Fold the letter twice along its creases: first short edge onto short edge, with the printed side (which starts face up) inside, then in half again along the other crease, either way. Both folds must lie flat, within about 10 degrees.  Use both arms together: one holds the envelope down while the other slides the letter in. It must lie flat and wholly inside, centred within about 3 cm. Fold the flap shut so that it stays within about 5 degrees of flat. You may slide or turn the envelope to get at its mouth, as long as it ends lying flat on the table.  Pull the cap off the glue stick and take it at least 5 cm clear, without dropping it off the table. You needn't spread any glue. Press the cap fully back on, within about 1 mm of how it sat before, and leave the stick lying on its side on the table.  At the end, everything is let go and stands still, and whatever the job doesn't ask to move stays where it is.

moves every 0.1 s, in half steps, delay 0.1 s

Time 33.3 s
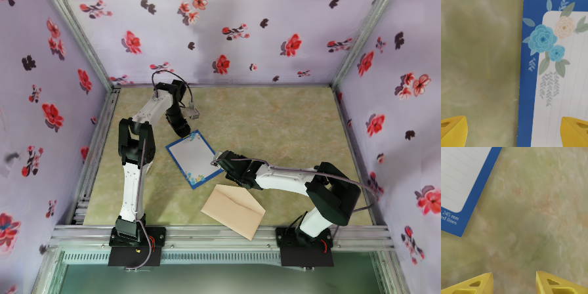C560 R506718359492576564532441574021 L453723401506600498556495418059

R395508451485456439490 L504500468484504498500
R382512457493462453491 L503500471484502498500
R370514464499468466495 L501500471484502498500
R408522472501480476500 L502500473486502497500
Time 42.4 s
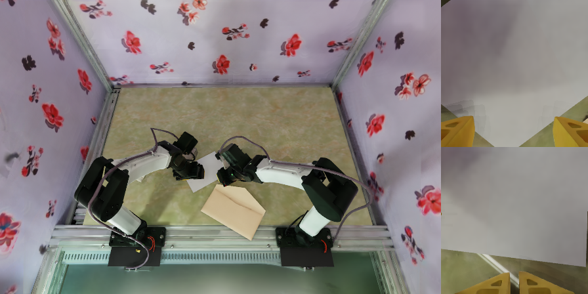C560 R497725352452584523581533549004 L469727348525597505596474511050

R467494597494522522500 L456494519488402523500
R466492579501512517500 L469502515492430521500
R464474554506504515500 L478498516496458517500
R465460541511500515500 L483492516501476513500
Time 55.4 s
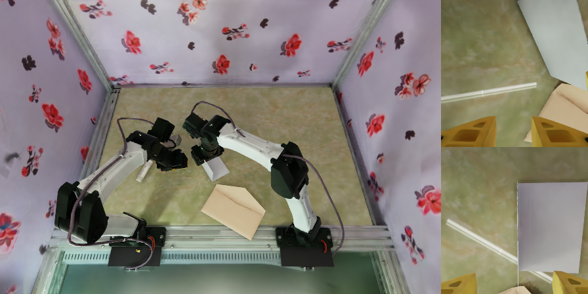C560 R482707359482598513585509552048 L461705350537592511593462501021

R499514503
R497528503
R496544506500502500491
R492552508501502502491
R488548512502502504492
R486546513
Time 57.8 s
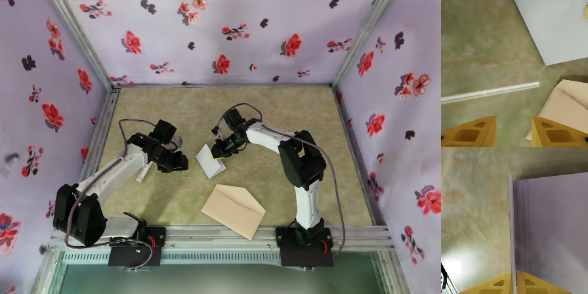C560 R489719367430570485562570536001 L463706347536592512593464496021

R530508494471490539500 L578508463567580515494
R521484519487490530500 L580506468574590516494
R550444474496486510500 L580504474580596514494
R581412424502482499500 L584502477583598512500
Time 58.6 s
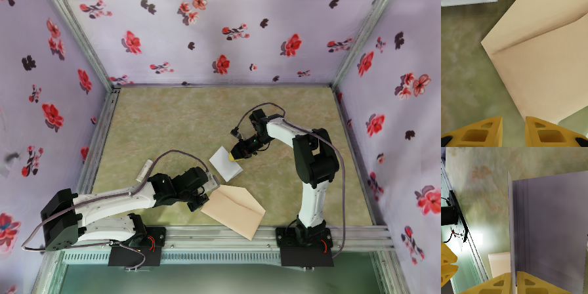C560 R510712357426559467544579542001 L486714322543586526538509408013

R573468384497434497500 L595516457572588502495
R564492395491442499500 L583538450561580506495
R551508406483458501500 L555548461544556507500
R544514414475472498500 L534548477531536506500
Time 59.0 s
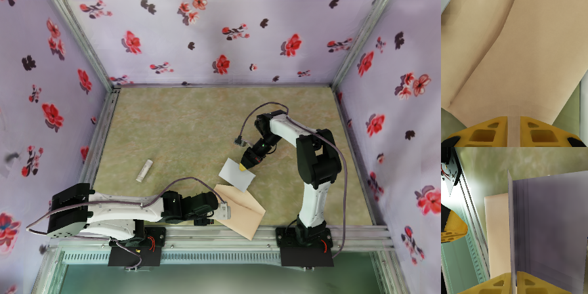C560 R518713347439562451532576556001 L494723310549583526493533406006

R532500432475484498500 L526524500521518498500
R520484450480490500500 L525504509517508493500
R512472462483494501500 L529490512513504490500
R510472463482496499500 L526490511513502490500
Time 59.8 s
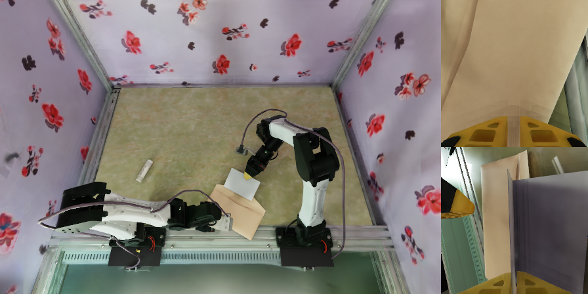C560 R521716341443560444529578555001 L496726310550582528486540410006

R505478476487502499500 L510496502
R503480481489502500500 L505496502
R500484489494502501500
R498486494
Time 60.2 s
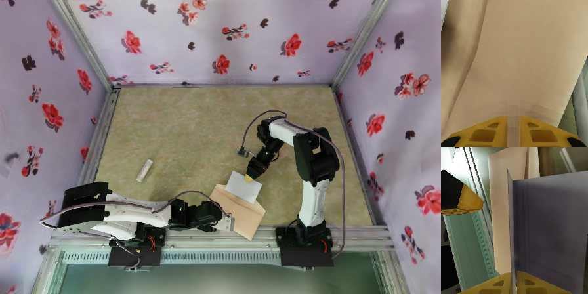C560 R522714338444557440530581550001 L498725310552580530486543411006

R497488499 L497502499
R498492501
R499494503
R499496503
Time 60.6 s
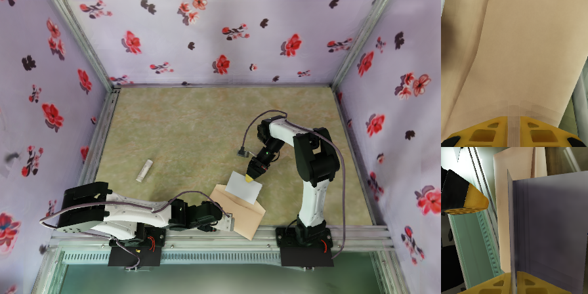C560 R522713338443556440529582549001 L498725310552580530486543411006

hold
hold
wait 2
R502514506496500506500 L503512501499500498500
R504528509491502510500 L509520501498500496500
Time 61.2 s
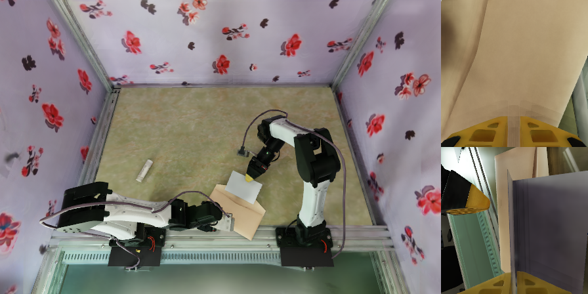C560 R522713338443556441529582550001 L498726310552580530486543411006

R506542508489502511500 L510524502
R508558503483500507500 L514518503499500494500
R506560499484498504500 L506516499499500494500
R503556501489498505500 L494522496499500498500
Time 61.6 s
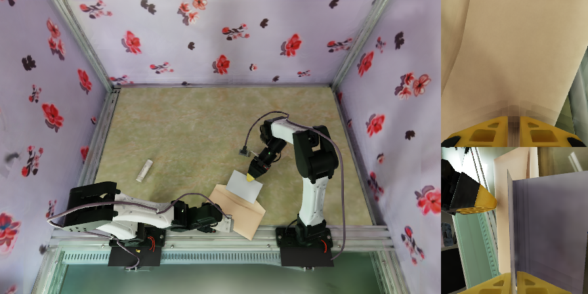C560 R523716339439552440527585546001 L498730310551580530485543411006

R500548500493498505500 L488522497
R497544499495500504500 L488520497
R497542499495500504500 L485520495497500508500
R496544500493500503500 L485520495497500508500
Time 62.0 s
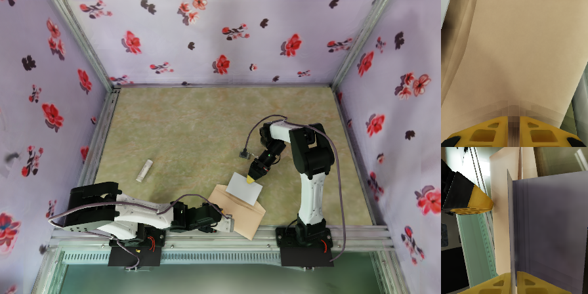C560 R524720339438548438525587543001 L499730311554578531487544411006

R492540497493500505500 L485522495497500508500
R490536491493500505500 L485520495497500508500
R487532484493500505500 L485520495497500508500
R485530480493498505500 L482520494498500510500
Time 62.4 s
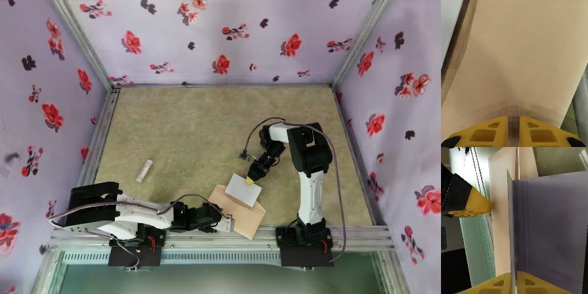C560 R523722338437545437524589540001 L499730311555578531488544411006

R484528478491498504500 L482520494498500510500
R483526475491496504500 L482520494498500510500
R482524473492496501500 L482520494495500509500
R486524471492496501500 L482520494495500509500
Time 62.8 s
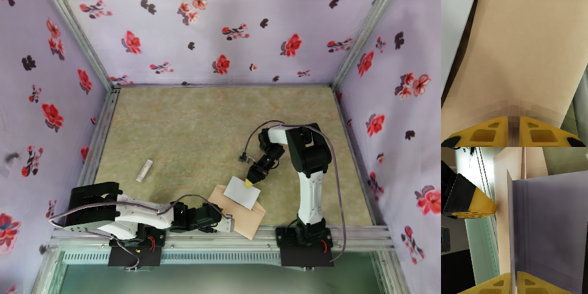C560 R521722335436542436523590537001 L499730311555578531488544411005

R490524481494496501500 L482520494495500509500
R492522491 L481520497498500510500
R492520497 L481520497498500510500
R494522496 L481520495496500510500
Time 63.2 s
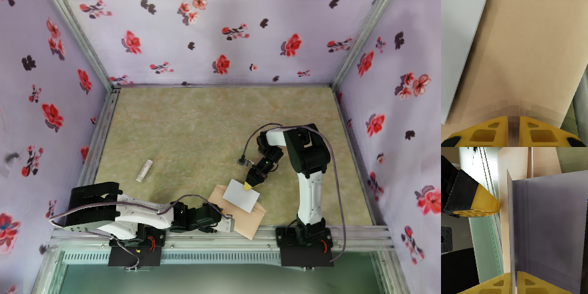C560 R521722333436541435522591535001 L499730311555577531488545411005

R494522496 L481520495496500510500
R494522496 L481520495496500510500
R496520495 L481520495496500510500
R497516499 L481520497496500510500
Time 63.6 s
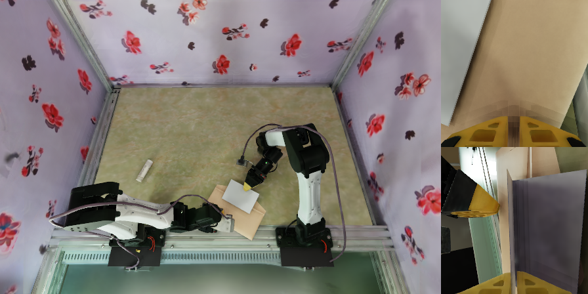C560 R520724332436540434522591535001 L499730311555577531488545411005

R500508500 L481520495496500510500
R502508499 L481520495496500510500
R502506499 L481520497498500510500
R503506501 L481520497498500510500
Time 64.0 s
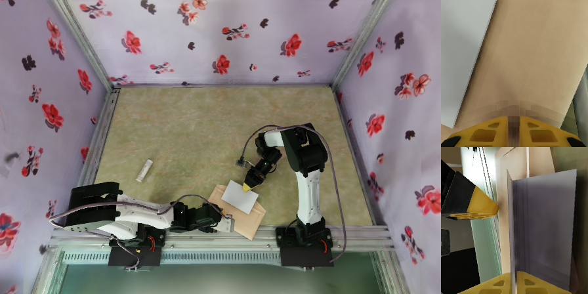C560 R520724332435539434521592533001 L499730311555577531488545411005

R503506501 L481520495496500510500
R503506501 L481520495496500510500
R503506501 L481520497496500510500
R503506501 L481520497496500510500
R503506501 L481520495498500510500
R503504501 L482520494496500510500
R503504501 L481520497496500510500
R503504501 L481520497496500510500
R503504501 L481520495498500510500
L482520494498500510500
L481520495496500510500
L481520497496500510500
L481520497496500510500
R504494505504498498500 L481520495496500510500
R508486509506498498500 L481520495496500510500
R515482520508498494500 L481520497496500510500
R523480529510500493500 L481520497496500510500
R527480532512500493500 L481520495496500510500
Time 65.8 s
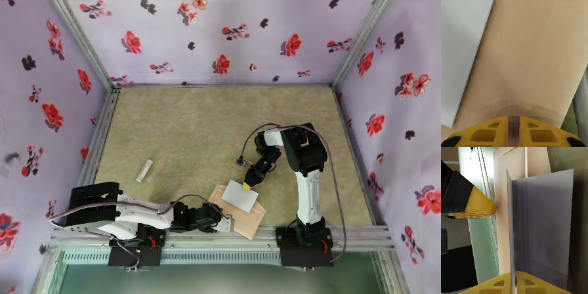C560 R520724334438541434521591536001 L499730311555577531488545411005

R527482534512502493500 L482520494496500510500
R524490527508502494500 L481520495496500510500
R520498517507502495500 L481520495496500510500
R515504511 L481520495496500510500
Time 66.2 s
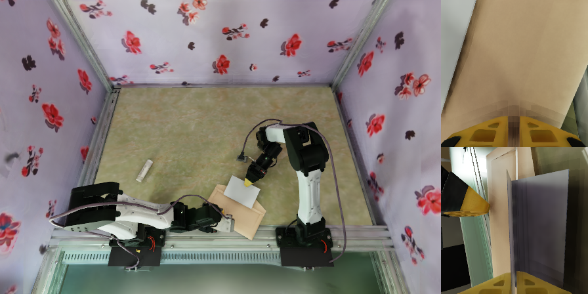C560 R522724338439546435523588541001 L499730311555577531488545411005

R513506505 L481520495496500510500
R511508506 L481520495496500510500
R510510504 L481520495496500510500
R510510504 L482518494496500510500
R510510504 L482518494496500510500
R510510504 L483518496497500508500
R511510506 L483518496497500508500
R510508504 L483518496497500508500
R510508504 L481520495496500510500
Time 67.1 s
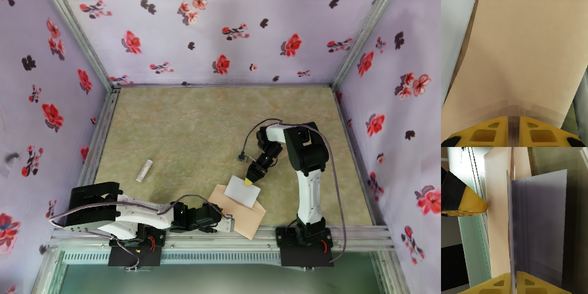C560 R522724338439546435523588541001 L499730311555577531488545411005

R508508503 L481520495496500510500
R508508503 L481520495496500510500
R505508502 L481520495496500510500
R505508502 L482518494496500510500
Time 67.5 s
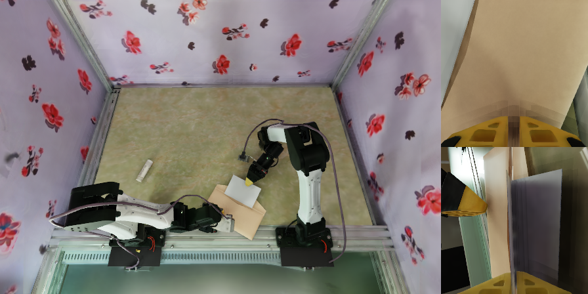C560 R523724338438546436524588540001 L499730311555577531488545411005

R505506502 L482518494496500510500
R505506502 L483518496495500509500
R505506502 L483518496497500508500
R505506502 L483518496497500508500
R505506502 L482518494496500510500
R505506502 L481520495496500510500
R503506503 L481520495496500510500
R503506503 L483518496495500509500
R503506501 L483518496496500510500
R503506501 L482518494496500510500
R501506497 L482518494496500510500
R499508494 L483518496497500508500
R497508488500498500500 L483518496497500508500
R492510482 L483518496497500508500
R488510477498496501500 L481520495496500510500
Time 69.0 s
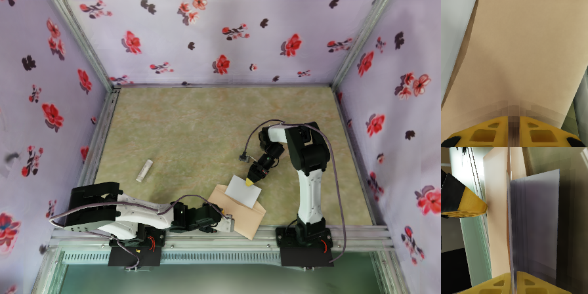C560 R523724338437545437524589539001 L499730311555577531488545411005

R486512473496496502500 L481520495496500510500
R483510470496494502500 L481518495496500510500
R481510467494492502500 L481518495496500510500
R482508468494490502500 L482518494496500510500
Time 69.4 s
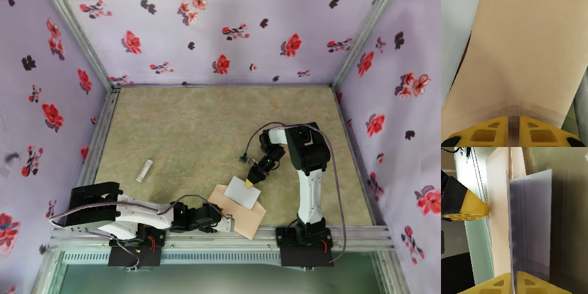C560 R522725336434542437524591535001 L499730311555577531488545411005

R482506468494490502500 L483518496497500508500
R486506473496490502500 L483518496497500508500
R488506477496492502500 L483518496495500509500
R489506479496492502500 L481520495496500510500
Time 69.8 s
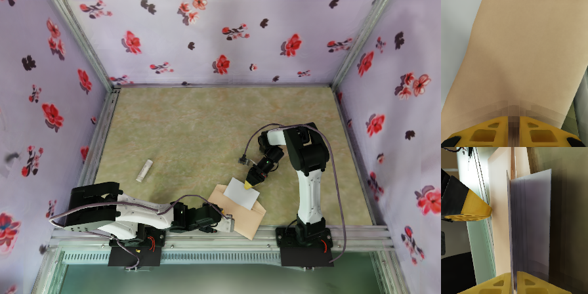C560 R521725335434541437523591535001 L499730311555577531488545411005

R489506479496492502500 L481520495496500510500
R489506479496492502500 L481520495496500510500
R489506479496492502500 L481518495496500510500
R489506479496492502500 L482518494496500510500
R489506479496492502500 L482518494496500510500
R489506479496492502500 L483518496497500508500
R489506479496492502500 L483518496497500508500
R489506479496492502500 L483518496495500509500
R489506479496492502500 L481520495496500510500
R489506479496490502500 L481520495496500510500
R492504492498486501500 L481520495496500510500
R495504504500482500500 L481518495496500510500
R496504510500476500500 L482518494496500510500
R495504513502472499500 L483518496496500510500
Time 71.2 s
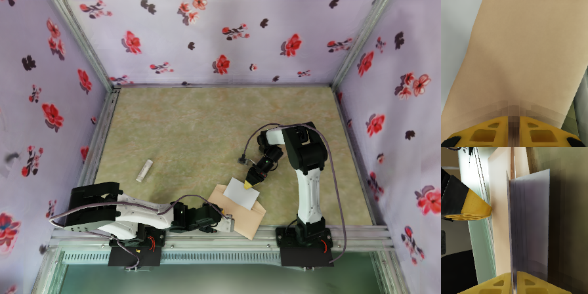C560 R521726336436540434521591534001 L499730311555577531488545411005

R496504510504472498500 L483518496497500508500
R495504509506474499500 L483518496497500508500
R497506503506480499500 L483518496496500510500
R498508501504484500500 L481520495496500510500
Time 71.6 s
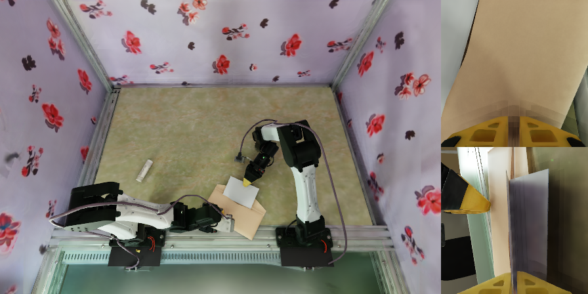C560 R520726338443541429519591537001 L499730311555577531488545411005

R499508498504488498500 L481518495496500510500
R499508498504488498500 L483518496496500510500
R498508496504488500500 L483518496496500510500
R498508496504488500500 L483518496497500508500
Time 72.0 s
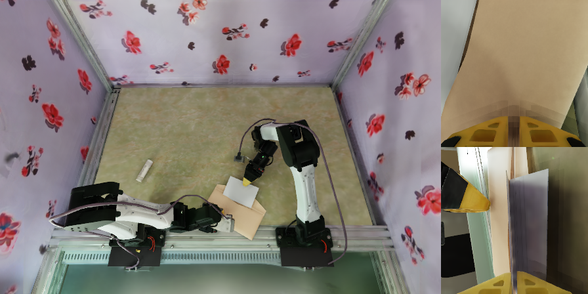C560 R520726338443540428518591537001 L499730311555577531488545411005

R498508496504490500500 L483518496497500508500
R498508496504490498500 L483518496495500509500
R498508496504490498500 L481520495496500510500
R498506496504488500500 L481520495496500510500
R498508496504488500500 L481520495496500510500
R498508496504490500500 L481518495496500510500
R498508496504490498500 L482518494496500510500
R500508496502490499500 L483518496496500510500
R498508496503490501500 L483518496497500508500
R497508493502490499500 L483518496497500508500
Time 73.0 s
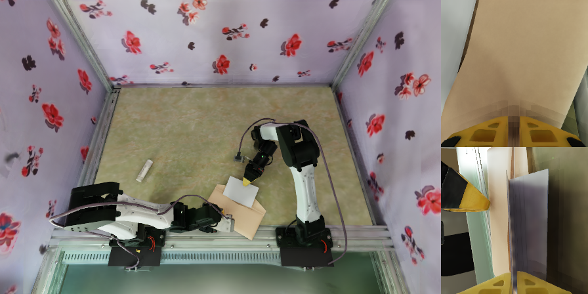C560 R520726338444541428518591537001 L499730311555577531488545411005

R493508488499492498500 L483518496495500509500
R490508482498492496500 L481520495496500510500
R488510477497492499500 L481520495496500510500
R486510471497494499500 L481520495496500510500
R484510468 L481518495496500510500
R488508466496502500499 L482518494496500510500
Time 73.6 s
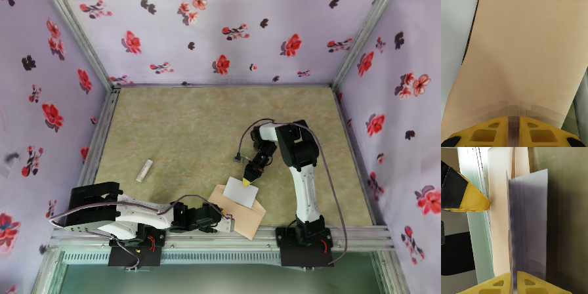C560 R520726337444539427518592536001 L499730311555577531488545411005

R493506468498510501499 L482518494496500510500
R497502473501514502499 L483518496497500508500
R500502480501516502499 L483518496497500508500
R500502489503510501499 L483518496496500510500
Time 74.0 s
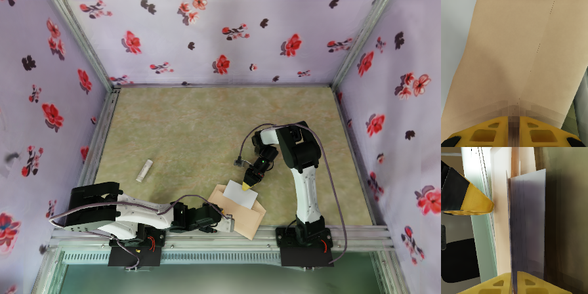C560 R520726333439537431520592533001 L499730311555577531488545411005

R499502494 L481520495496500510500
R498502494 L481518495496500510500
R498500494 L483518496496500510500
R497500493 L483518496496500510500
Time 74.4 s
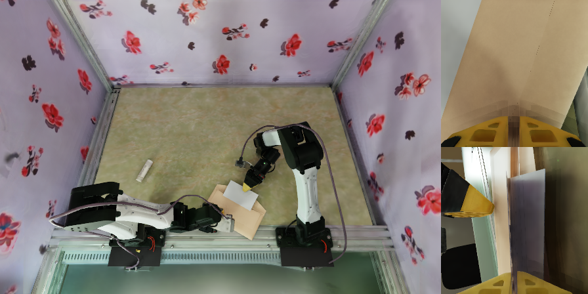C560 R520726333437537432520593532001 L499730311555577531488545411005

R498500494 L483518496497500508500
R498500494 L483518496497500508500
R498498494 L483518496496500510500
R498498494 L481520495496500510500
R498498494 L481520495496500510500
R498500494 L483518496496500510500
R498500494 L482518494496500510500
R498498494 L482518494496500510500
R498498496504500500514 L483518496497500508500
R498496496506502499506 L483518496497500508500
R496496495 L483518496496500510500
R491496495503504503500 L481520495496500510500
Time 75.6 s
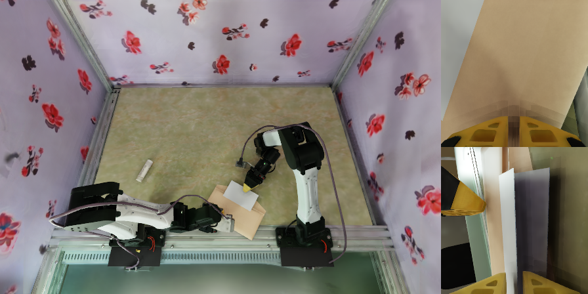C560 R521729333439542433522591536004 L499730311555577531488545411005

R488498488506504499500 L481518495496500510500
R486502482513504499500 L483518496496500510500
R482504477513502499505 L483518496496500510500
R478506474511498500500 L483518496497500508500
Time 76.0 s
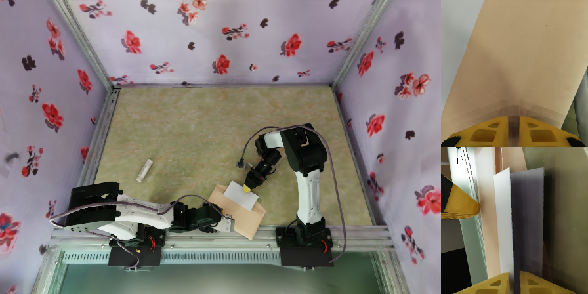C560 R521729332438546436526589538005 L499730311555577531488545411005

R476506473507496501500 L483518496497500508500
R477504473503496503500 L483518496496500510500
R479502476501498506500 L481520495496500510500
R482502479499498507500 L481518495496500510500
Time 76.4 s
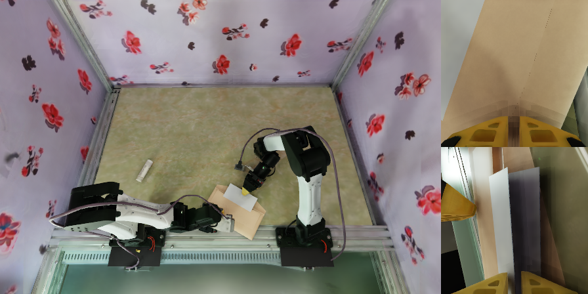C560 R519729330440550437529587541007 L499730311555577531488545411005

R486494487499496509512 L482518494496500510500
R489486489499496509512 L483518496496500510500
R496478500501494508520 L483518496497500508500
R502472510503494507514 L483518496495500509500
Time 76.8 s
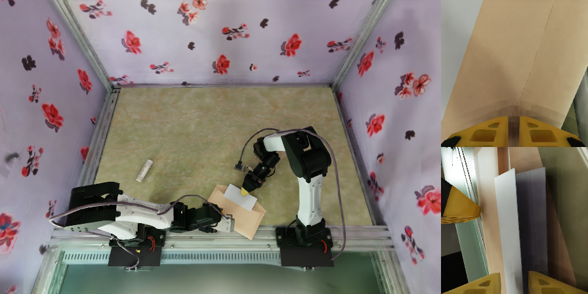C560 R519727329438547437529588538022 L499730311555577531488545411005

R506466515510492504509 L483518496496500510500
R505462517517492499500 L481520495496500510500
R503452516534488483506 L482518494496500510500
R499442513552486469505 L483518496496500510500
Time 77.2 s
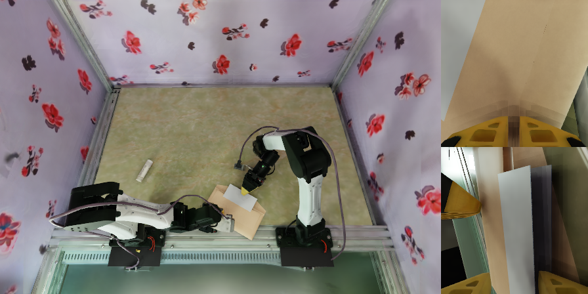C560 R521727331445556437532583546031 L499730311555577531488545411005

R489444505564486457506 L483518496496500510500
R477448486562490452500 L483518496497500508500
R477472473556494448506 L483518496497500508500
R488496466551500446505 L483518496496500510500
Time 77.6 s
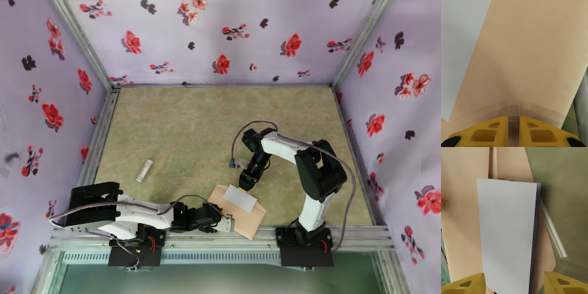C560 R518723334471589465541545579038 L499730311555577531488545411005

R498508470538504456500 L481520495496500510500
R503508477526506469500 L481520495496500510500
R506494482512508486500 L483518496496500510500
R504482479499506498500 L482518494496500510500
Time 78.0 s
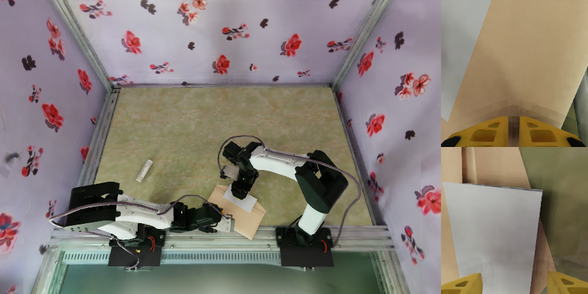C560 R518729334493599486548515587040 L499730311555577531488545411005

R499476472491502504500 L482518494496500510500
R496474465488500507500 L483518496495500509500
R496474460484498509500 L483518496497500508500
R495472458484498509500 L483518496495500509500
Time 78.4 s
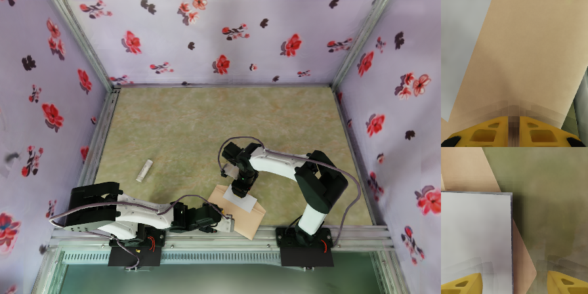C560 R519729335495599490550511586041 L499730311555577531488545411005

R495474458483496507500 L482518494496500510500
R498480460481498506500 L481520495496500510500
R500490465482498503500 L482518494496500510500
R500494474484500503500 L483518496496500510500
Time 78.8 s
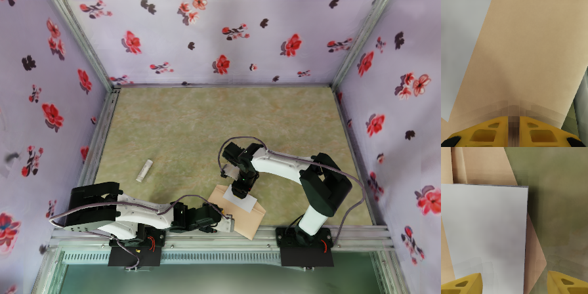C560 R518726332493599487549515586041 L499730311555577531488545411005

R497496484490500502500 L483518496496500510500
R497496493 L483518496495500509500
R496498500 L483518496495500509500
R495498504 L483518496495500509500
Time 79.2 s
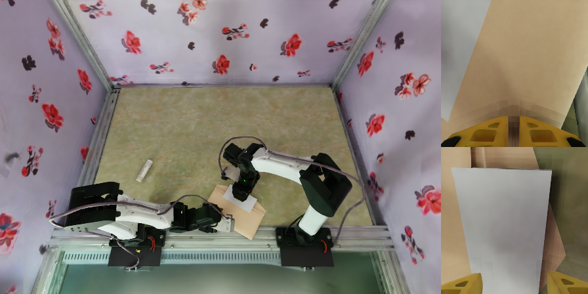C560 R519726329492598482549520585041 L499730311555577531488545411005

R496498506 L482518494496500510500
R496498506 L482518494496502510500
R496498506 L482518494496500510500
R496498506 L483518496495500509500
R498500505 L483518496495500509500
L483518496496500510500
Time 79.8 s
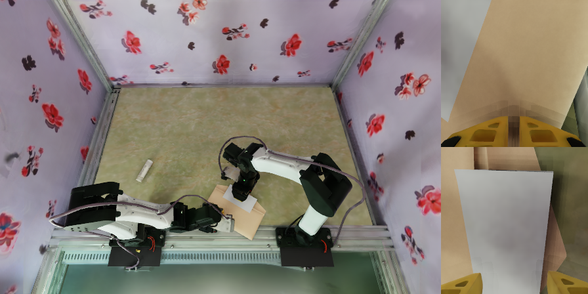C560 R518725330491598482549520585041 L499730311555577531488545411005

L482518494496500510500
L482518494496500510500
R503512507 L483518496495500509500
R505522511 L483518496495500509500
R505532511 L483518496495500509500
R503540507 L482518494496500510500
R506548504 L482518494496500510500
R511552500 L482518494496500510500
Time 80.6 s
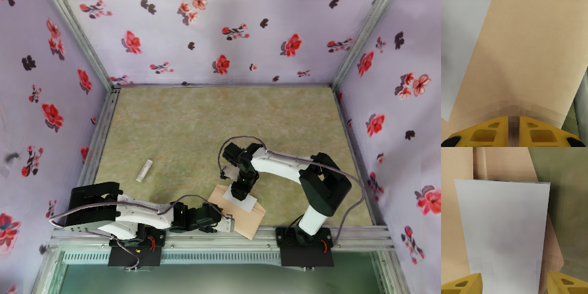C560 R517727331490598484548519585041 L499730311555577531488545411005

R510548502 L483518496495500509500
R510542502 L483518496495500509500
R508534503 L483518496496500510500
R510528502 L482518494496500510500
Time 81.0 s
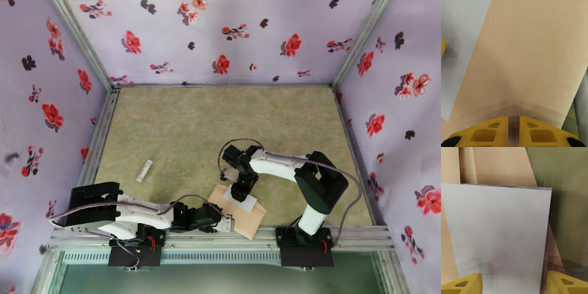C560 R517730331490598483548519585041 L499730311555577531488545411005

R508524494 L482518494496500510500
R505522487495500498500 L483518496495500509500
R501520476493500499500 L483518496495500509500
R495518467492502501500 L483518496495500509500
R488518455490502502500 L482518494496500510500
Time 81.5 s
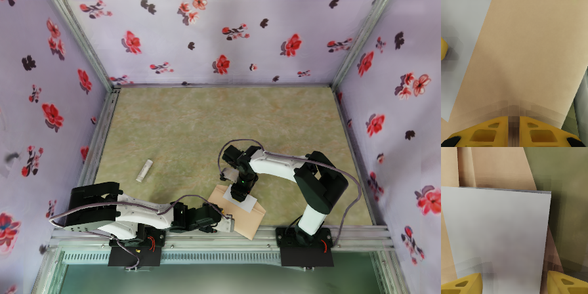C560 R517731330490598483548520586041 L499730311555577531488545411005

R480516448488502503500 L482518494496502510500
R478514444487502505495 L482518494496500510500
R479514441485502506495 L483518496495500509500
R483514444483504507495 L482518494496500510500
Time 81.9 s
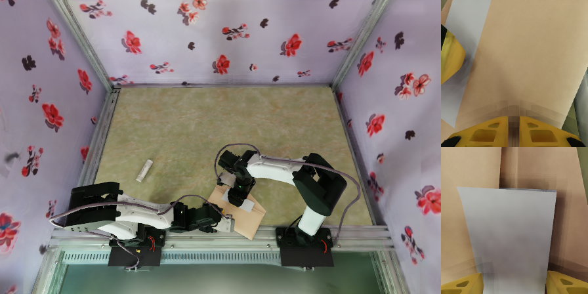C560 R513731324489598481547522586037 L499730311555577532488545411005

R484514446483504507500 L482518494496500510500
R491514458486504504500 L482518494496500510500
R495512467488504503500 L482518494496500510500
R501504478490502502500 L482518494496500510500
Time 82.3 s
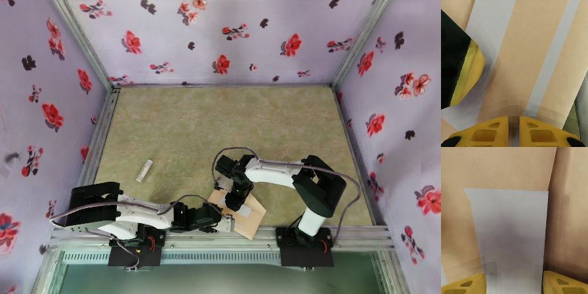C560 R511731320487596477547526584035 L499730311555577532488545411005

R506496482492502501500 L482518494496500510500
R509478490494502501500 L482518494496500510500
R513460495494502501500 L482518494496500510500
R535446537493502503504 L482518494495500509500
